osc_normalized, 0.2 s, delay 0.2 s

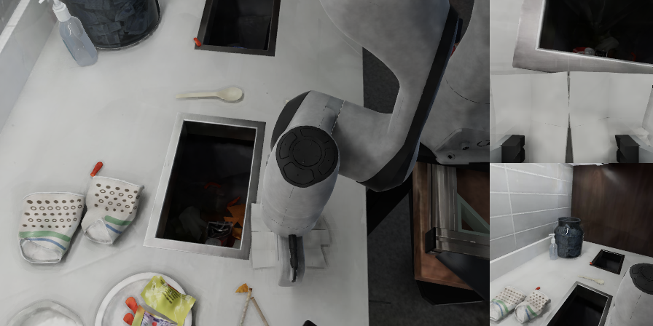R 285 283 12, 1 0 -100, 20 -98 0, 67. Camera 312 501 667, 8 -46 -88, -98 -18 0

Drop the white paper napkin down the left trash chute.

[-0.003, 0.001, 0.001, 0.000, 0.005, -0.001, -0.09]
